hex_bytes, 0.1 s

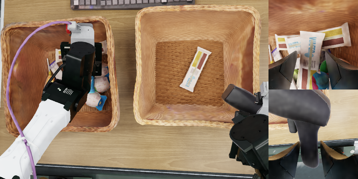R 179 619 -84, 3 92 40, 100 0 -10, 40. L -243 798 124, -17 74 65, 97 23 0, 57. Camera 855, -11 99 3, 99 11 0

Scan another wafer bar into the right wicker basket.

800800800800800800FFF8008008008008008006A3
